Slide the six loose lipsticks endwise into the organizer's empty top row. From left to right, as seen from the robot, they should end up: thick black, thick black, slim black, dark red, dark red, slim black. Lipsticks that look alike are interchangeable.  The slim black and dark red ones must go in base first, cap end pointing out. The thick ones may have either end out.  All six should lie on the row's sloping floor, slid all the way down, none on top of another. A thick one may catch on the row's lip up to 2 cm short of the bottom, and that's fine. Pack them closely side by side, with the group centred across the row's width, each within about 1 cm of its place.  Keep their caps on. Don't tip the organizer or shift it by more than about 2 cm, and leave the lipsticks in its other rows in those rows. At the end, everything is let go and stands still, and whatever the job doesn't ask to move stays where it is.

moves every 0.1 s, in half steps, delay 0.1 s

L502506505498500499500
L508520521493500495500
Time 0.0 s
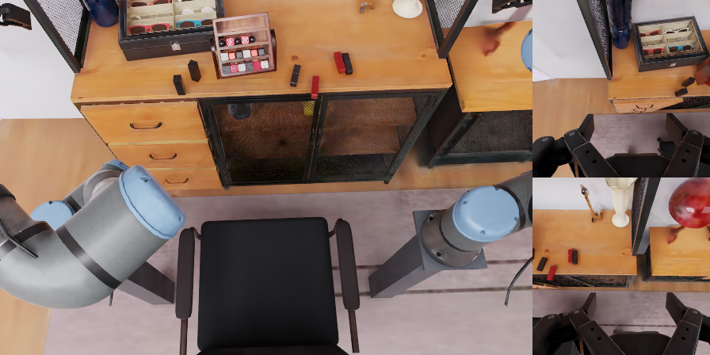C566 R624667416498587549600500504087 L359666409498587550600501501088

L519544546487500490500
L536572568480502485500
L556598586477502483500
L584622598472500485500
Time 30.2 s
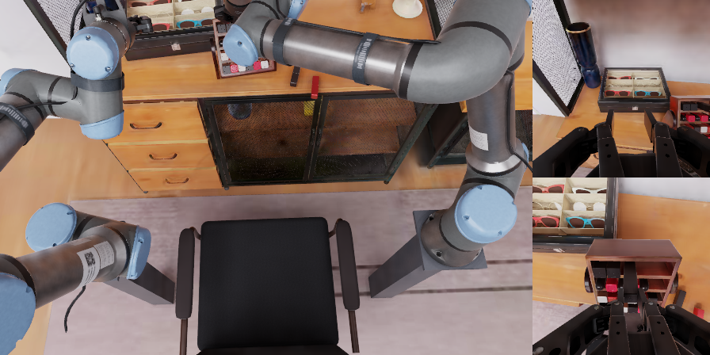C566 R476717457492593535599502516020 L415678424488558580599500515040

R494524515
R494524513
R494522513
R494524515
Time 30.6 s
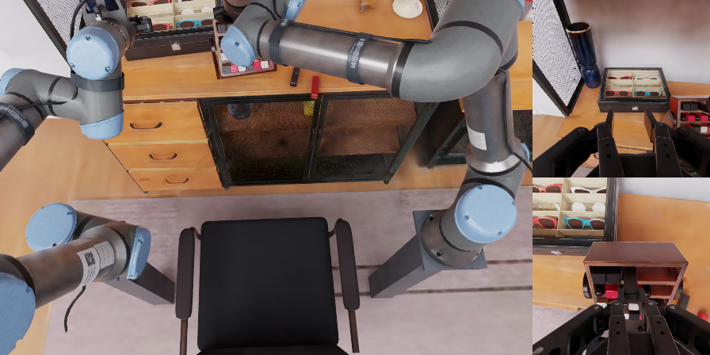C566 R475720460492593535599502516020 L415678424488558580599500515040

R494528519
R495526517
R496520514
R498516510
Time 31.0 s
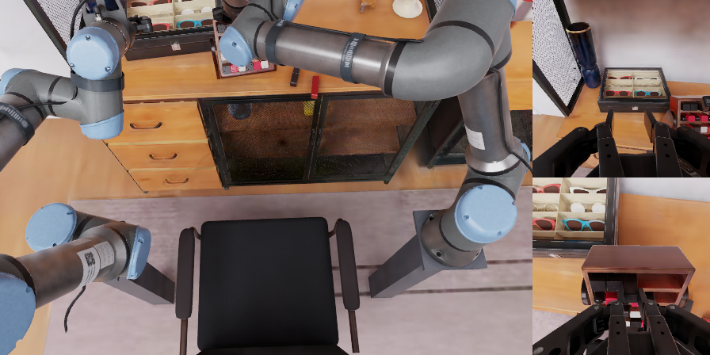C566 R474723462492593535599502517020 L415678424488558580599500515040

R499510506500500500520
R499508502500500500520
R500506500500500500520
R501508498498500499512
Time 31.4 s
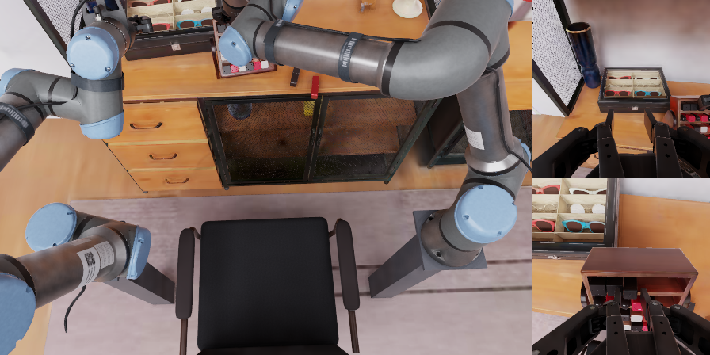C566 R474724463492593536599502516028 L415678424488558580599500515040

R501506498
R501506498
R501498492
R502490486
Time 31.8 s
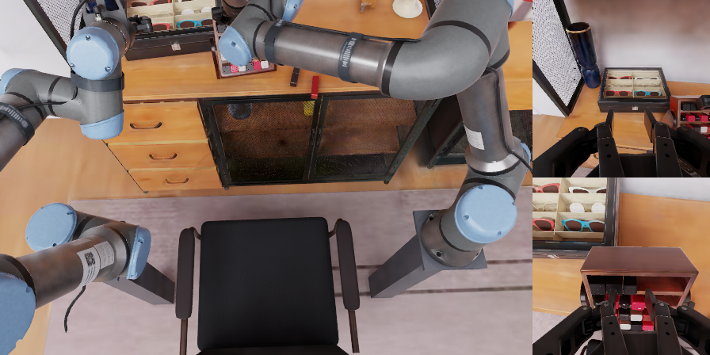C566 R474724463492593535599502517040 L415678424488558580599500515040

R514476473502500501500
R524470469506498501500
R545458463514498502500
R557452460521500503500
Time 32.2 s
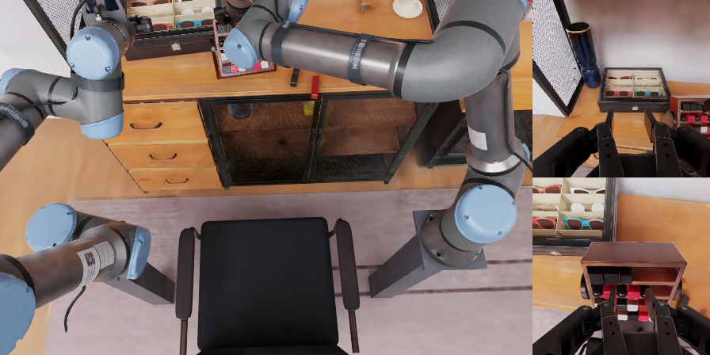C566 R476721460492593536599502517040 L415678424488558580599500515040

R568446455527500503500
R567446457531500503500
R557456466530498502500
R547466473525500502500
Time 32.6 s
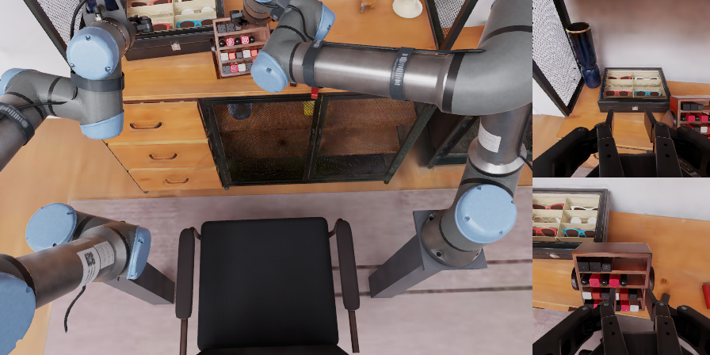C566 R488710452490585552598501517040 L415678424488558580599500515040

R524484484513500501500
R510494491
hold
hold
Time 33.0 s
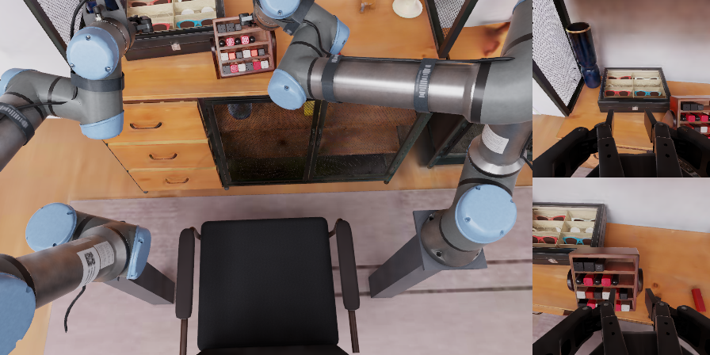C566 R492707449489580559598500517040 L415678424488558580599500515040

hold
R504510502
R514528508
R530556516
R549582524502500501500
R568602525
R587616525504500502500
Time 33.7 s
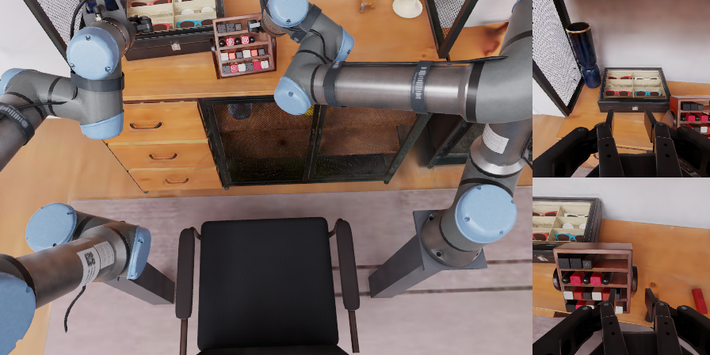C566 R498717452489579560598501518040 L415678424488558580599500515040

R605624520504500500500
R619624513
R629618504504500500500
R637608497504500500500
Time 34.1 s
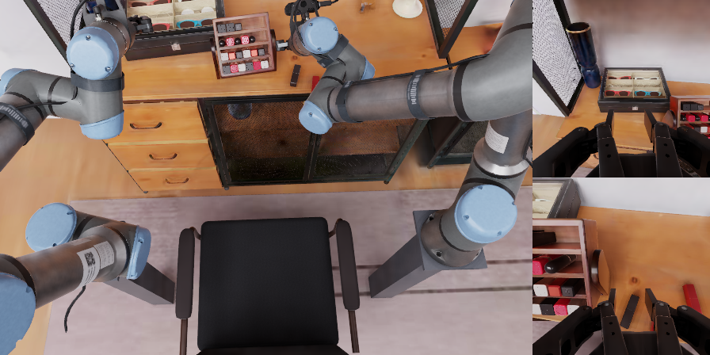C566 R517738455488578562598501518040 L415678424488558580599500515040

R636594488506500501500
R631578481
R621562474504500500500
R603546475
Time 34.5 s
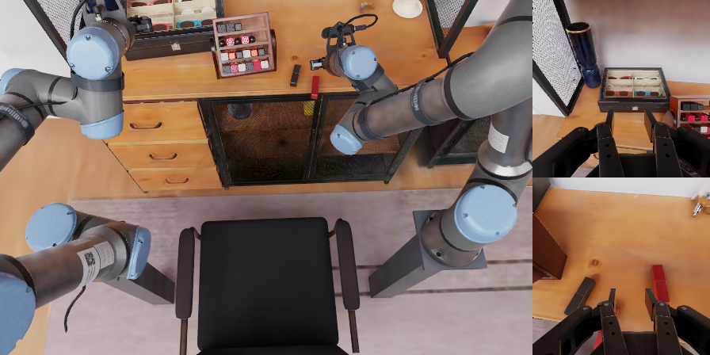C566 R541754453488576564598501518040 L415678424488558580599500515040

R580532478505500498500
R550520485
R524510491
R507504499
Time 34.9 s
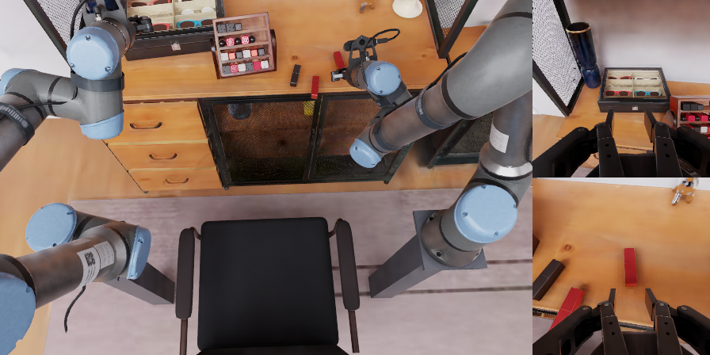C566 R553759450488574566598500518040 L415678424488558580599500515040

hold
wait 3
R501508507512498503500
R500514515524498506500
R499522522534496506500
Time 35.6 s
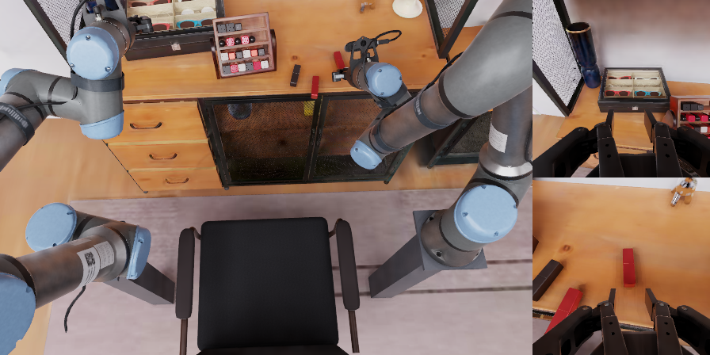C566 R554760450487571569598500518040 L415678424488558580599500515040

R497522523539498506500
R498516514525498502500
R499516513526500505500
R496514518528498506500
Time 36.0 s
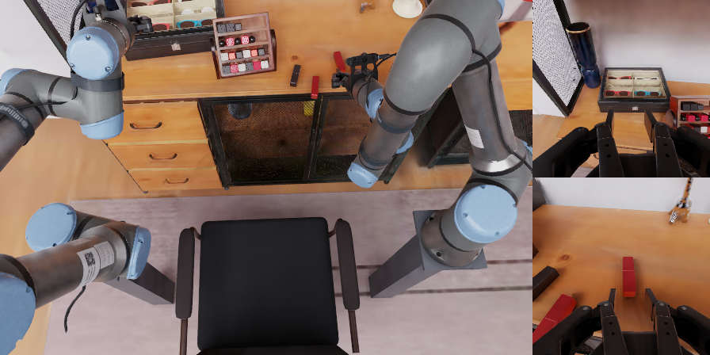C566 R553763454484556581598500519040 L415678424488558580599500515040

R498514514526500505500
R499512513516500503500
R498510510512500503500
R497512512510500502500
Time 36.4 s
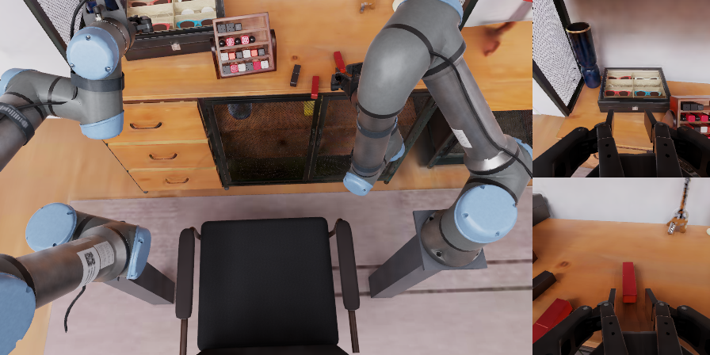C566 R553765457482544588598500520040 L415678424488558580599500515040

R499508508
R500504504500500500460
R501504503500500500460
R502502501500500500463
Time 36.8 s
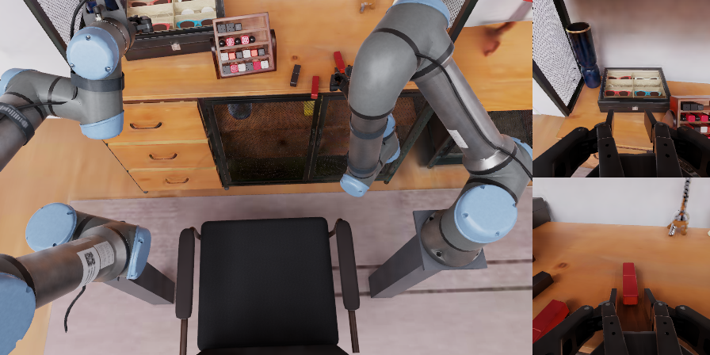C566 R553767458482541590598500520029 L415678424488558580599500515040

R500500500500500500478
R500500500500500500480
R500500500500500500480
R499490497500500500480
R501480494
R501460478495500498490
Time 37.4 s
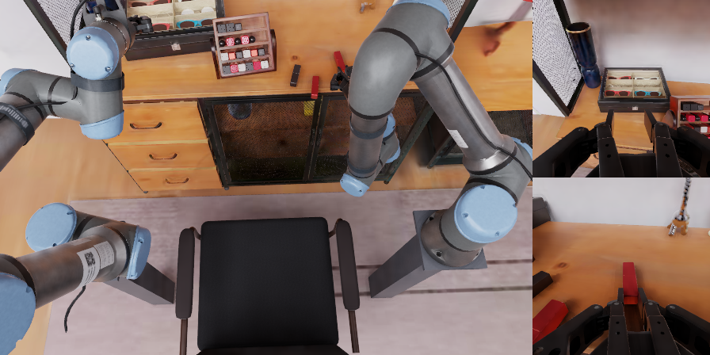C566 R553766458482541590598500520020 L415678424488558580599500515040

R501448468488500497490
R482436442480502496490
R464434427477502497490
R437430424475502498490
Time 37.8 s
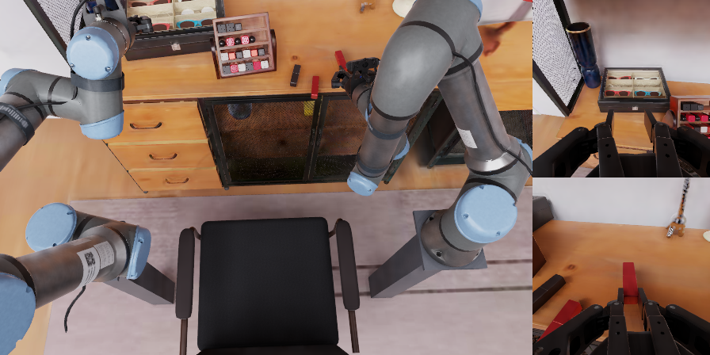C566 R551758451483549586598499519020 L415678424488558580599500515040

R425432437473502497490
R411432454473502497490
R404434464473502497490
R400434480475502498490
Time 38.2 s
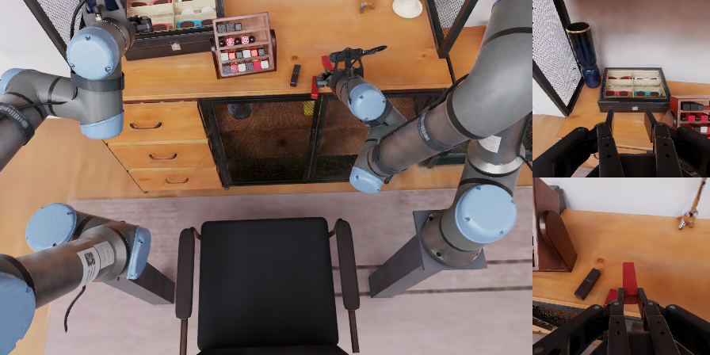C566 R538746440486563576598500518020 L415678424488558580599500515040

R399434486473502497490
R399434497474502495490
R399434501473502497490
R401436511474502495490
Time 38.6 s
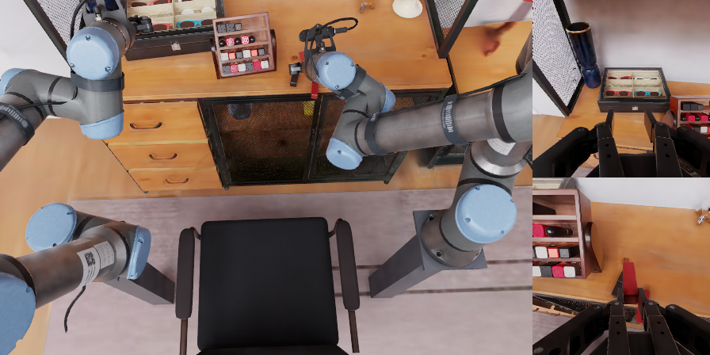C566 R522736438488574566599500517020 L415678424488558580599500515040

R401436516473502497490
R405438526474502495490
R406438531473502497490
R411438539474502495490
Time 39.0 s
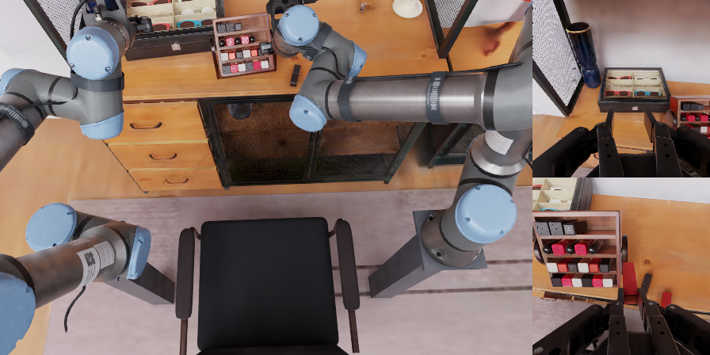C566 R502723441492585552599500516020 L415678424488558580599500515040

R411440544472502494490
R432452540478502495490
R451464533484500497490
R478484515492500499490
